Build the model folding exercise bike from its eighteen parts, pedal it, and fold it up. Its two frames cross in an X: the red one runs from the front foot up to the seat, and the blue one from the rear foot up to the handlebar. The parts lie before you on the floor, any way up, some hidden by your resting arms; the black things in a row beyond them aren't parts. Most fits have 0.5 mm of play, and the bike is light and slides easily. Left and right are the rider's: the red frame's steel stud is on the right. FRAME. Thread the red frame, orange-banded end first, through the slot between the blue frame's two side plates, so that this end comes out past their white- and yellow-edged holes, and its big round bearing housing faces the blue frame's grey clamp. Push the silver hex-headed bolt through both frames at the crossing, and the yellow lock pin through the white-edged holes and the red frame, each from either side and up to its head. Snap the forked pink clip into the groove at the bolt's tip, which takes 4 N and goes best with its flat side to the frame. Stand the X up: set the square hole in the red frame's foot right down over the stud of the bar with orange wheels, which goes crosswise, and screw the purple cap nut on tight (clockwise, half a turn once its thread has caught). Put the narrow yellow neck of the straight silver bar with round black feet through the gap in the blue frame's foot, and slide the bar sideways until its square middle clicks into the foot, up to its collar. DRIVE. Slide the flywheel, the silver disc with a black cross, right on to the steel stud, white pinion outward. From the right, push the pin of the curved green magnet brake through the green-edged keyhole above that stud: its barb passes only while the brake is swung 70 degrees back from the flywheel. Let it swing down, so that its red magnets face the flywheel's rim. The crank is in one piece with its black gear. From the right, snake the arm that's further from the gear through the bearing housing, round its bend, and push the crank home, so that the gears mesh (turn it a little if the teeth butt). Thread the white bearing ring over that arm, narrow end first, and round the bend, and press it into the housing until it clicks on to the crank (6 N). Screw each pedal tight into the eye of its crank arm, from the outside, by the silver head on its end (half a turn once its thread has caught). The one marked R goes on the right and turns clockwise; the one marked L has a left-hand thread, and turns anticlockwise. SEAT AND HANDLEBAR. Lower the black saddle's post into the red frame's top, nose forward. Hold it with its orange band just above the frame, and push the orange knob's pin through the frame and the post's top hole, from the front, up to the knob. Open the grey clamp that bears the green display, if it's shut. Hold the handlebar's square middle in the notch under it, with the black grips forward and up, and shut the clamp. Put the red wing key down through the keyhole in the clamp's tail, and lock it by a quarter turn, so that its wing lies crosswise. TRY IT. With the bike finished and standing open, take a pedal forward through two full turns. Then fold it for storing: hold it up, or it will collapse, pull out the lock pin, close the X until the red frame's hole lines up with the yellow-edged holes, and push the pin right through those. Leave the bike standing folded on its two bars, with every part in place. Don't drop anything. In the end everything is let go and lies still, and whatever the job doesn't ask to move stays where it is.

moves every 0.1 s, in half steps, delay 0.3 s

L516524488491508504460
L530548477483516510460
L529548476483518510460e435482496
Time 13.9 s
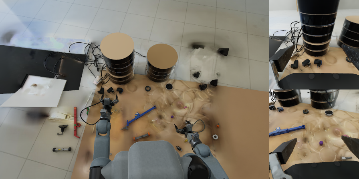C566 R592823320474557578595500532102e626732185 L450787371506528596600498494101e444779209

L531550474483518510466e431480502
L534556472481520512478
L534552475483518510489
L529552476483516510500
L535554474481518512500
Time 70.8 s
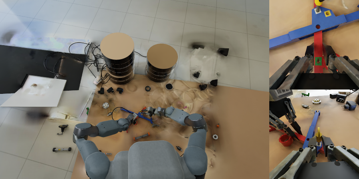C566 R511864352415550517518499598013e603751298 L502878339536586537575498434018e414752283

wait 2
R502510499
R502518499
R502522499
R504522499
R503512500
R503512500501500502490e492520483
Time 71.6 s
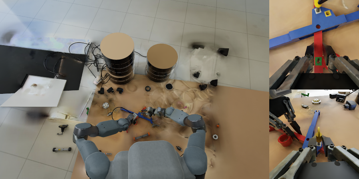C566 R511865352415550517519499598014e602753296 L502878339536586537575498434018e414752283

R503514500e490524480
R501512502
R503510500
R503508498
R503508498
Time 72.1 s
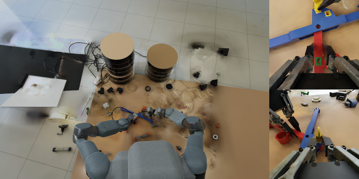C566 R511868352414548517519499598014e599757294 L502878339535586537575498434018e414752283

R503508498
R503508498
R503508498
R503508498
R503508498
R503508498
R503508498
R503508498
R503508498
R503508498
R502504499
R500500500500502500490
R500502500500500500514
R500502500500500500513
R500500500500500500511
hold
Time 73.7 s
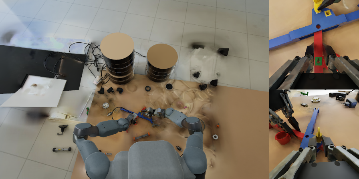C566 R511869353414548518520499598014e599758294 L502878339535586537575498434017e414752283

hold
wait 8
R526486495
R552474489
R568468487
R539478488
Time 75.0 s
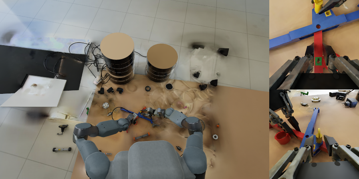C566 R511868352414548518520499598026e600758293 L502878339536586537575498434017e414752283

R536488485500496487512e548476484
R552494479500492477512e561462484
R554484492501496482509
R552488489502494479500
R557496480500492473500
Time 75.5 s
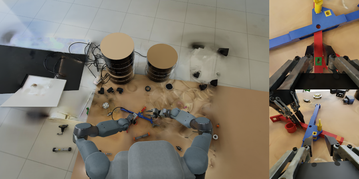C566 R526865348418555516517498598032e613750291 L502878339536586537575498434017e414752283

R550496483500494477500
R548494484500494477500
R558498477500492473500
R551496484500494477500
R549496486500494477500e526476485
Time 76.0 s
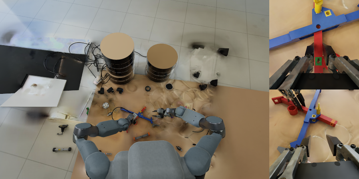C566 R541864345431571513512494599038e625739290 L502878339536586537575498434017e414752283

R558498481500492473500e527474482
R549494486500496480500
R546494485502494479500
R562498479501492472500
R551496484500494477500
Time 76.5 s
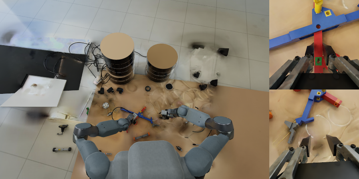C566 R557864341449585509505492600038e632731287 L502878339536586537575498434017e414752283

R550496483499494478500
R562500479500492473500
R554500482499494476500
R551498482499494476500
R561498482500492473500
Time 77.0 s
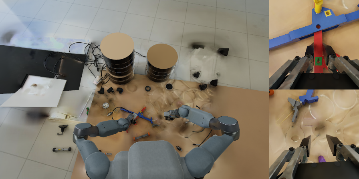C566 R572863337469595508497491600038e636725286 L502878339536586537575498434017e414752283

R552498483499494478500e509494488
R554498482500494477500e509498488
R563498480500494473500
R550500480499494478500
R551500482500494477500
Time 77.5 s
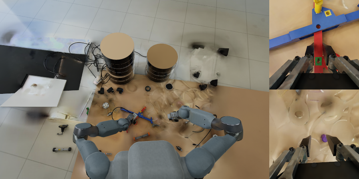C566 R587863334491599507489492599038e638721285 L502878339536586537575498434017e414752283

R564498479498494471500
R553498480498494477500
R551500484500492477500
R557500482501492474500
R552500479498494477500
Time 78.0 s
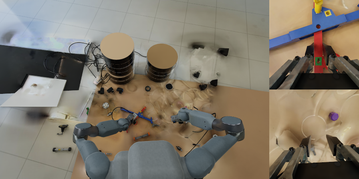C566 R603863329513599507483496598038e638719285 L502878339536586537575498434017e414752283

R524500489499498488500
R515512496500498493500e496514498
R519520498501498494500
R519524496499500496500
R517520500499500496500
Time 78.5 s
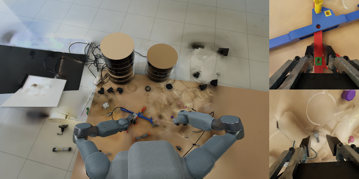C566 R614863326529595508478499597038e637719287 L502878339536586537575498434018e414752283

R511516502
R512514499500498497500
R512514499499498496500
R512514499
R513512498499500496500
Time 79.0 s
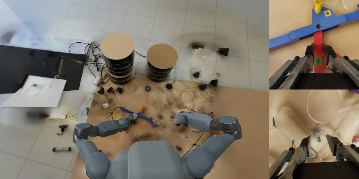C566 R618867326532594508477500597038e636722287 L502878339536586537575498434018e414752283

R510510497
R503506498
R504502499
hold
hold
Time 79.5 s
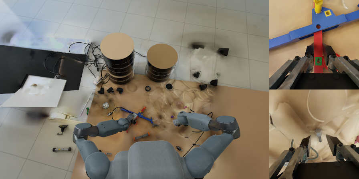C566 R620869326535594508477501597038e635724287 L502878339536586537575498434018e414752283

hold
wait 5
R500506503492488493495
R499508506482476486495
R503518510482476486500
R511524514487484490500
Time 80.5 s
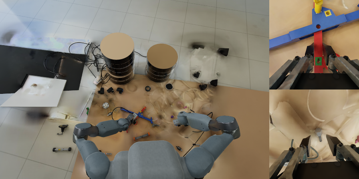C566 R621869325536593507475502597038e634724288 L502878339536586537575498434018e414752283

R518526507488488491500
R514522502494494495500
R512516499
R510514497
R504512499e503514490
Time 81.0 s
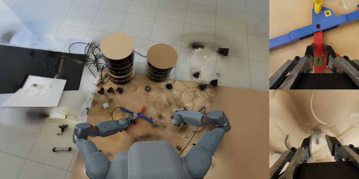C566 R622875327543590502461517590034e626728297 L502878339536586537575498434018e414752283

R503512500e502516489
R503512500
R506508501
R501506502
R496504501
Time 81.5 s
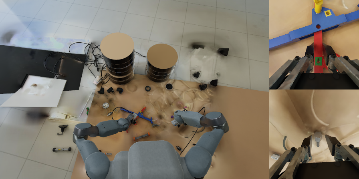C566 R624878327544590502460517590034e625731296 L502878339536586537575498434018e414752283

R496502501
R497500502501500502467
R497500502501500502467
R496500501500500500478
R497498500500500500482
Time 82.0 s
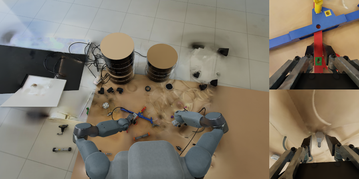C566 R625879327544590502461518590028e625732295 L502878339536586537575498434018e414752283

R497498500500500500482
R497500500500500500482
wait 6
R497450500
R497402500
R467416510501506512490
R436454511502510523490
R434474509502510523490e525488474
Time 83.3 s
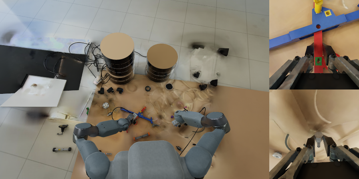C566 R625873327545589502461518590020e627729295 L502878339536586537575498434018e414752283

R438480514502512523490e521498474
R428488511502512526490
R431492512504512525490
R433492510504512525490
R430492510502512526490
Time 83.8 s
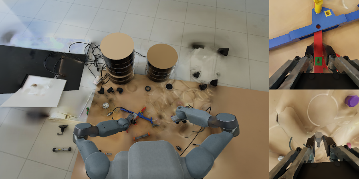C566 R611863329529596500467510594020e634721290 L502878339536586537575498434018e414752283

R434492512502512523490
R434490512502512523490
R430490510502512526490
R434492512504512525490e507516480
R435492514504512525490e507520480
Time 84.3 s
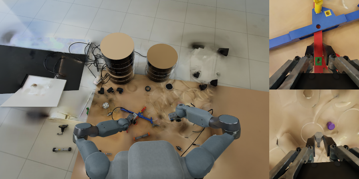C566 R593861331507600500476502597020e636722287 L502878339536586537575498434018e414752283

R430490510502514526490
R436490511502512523490
R437490512502512523490
R431492512502514526490
R435492514502512523490
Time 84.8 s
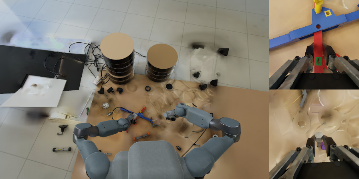C566 R575859334485599502487496599020e637726284 L502878339536586537575498434018e414752283

R437492512502512523490
R431490514502512526490
R437494512502512523490
R437494512502512523490e494532482
R431492512504514525490e493536480
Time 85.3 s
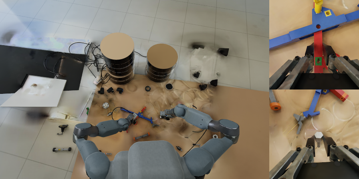C566 R558856337464593506499493600020e636730282 L502878339536586537575498434018e414752283

R435492514504514525490
R436492511501512524490
R434492515501514524490
R437492512502512523490
R438494511502512523490
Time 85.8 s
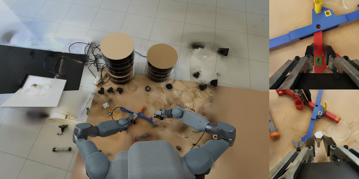C566 R540854339446583513512492599020e634737279 L502878339536586537575498434018e414752283

R435494514504514525490
R437492512502514523490
R437494510501512524490e474544482
R441492514502512523490e472546483
R450496513502512519490
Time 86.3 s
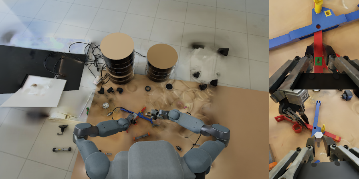C566 R523852342431569522524494597020e629745278 L502878339536586537575498434018e414752283

R467496510500510513490
R479510508500506510490
R486520508500504507490
R489524506501504504490
R492518506
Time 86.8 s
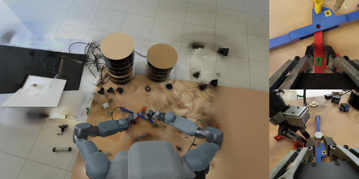C566 R510850344422556528533498594020e624754275 L502878339536586537575498434018e414752283

R495514506500504503490
R495512506
R496512505501502504490
R495512506
R498514504501504502490
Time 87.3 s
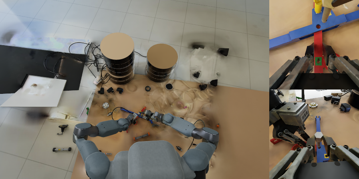C566 R507855345421554530535499594020e619758275 L502878339536586537575498434018e414752283

R498506504
hold
R502498506
R502498506
R501498504
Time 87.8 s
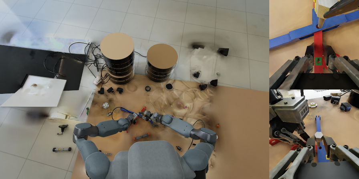C566 R505857345420552531536500593020e617760275 L502878339536586537575498434018e414752283

R502498503
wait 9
R498502501
R498504501
R500506503
R500506503
R498506501
R500508500
R497508500
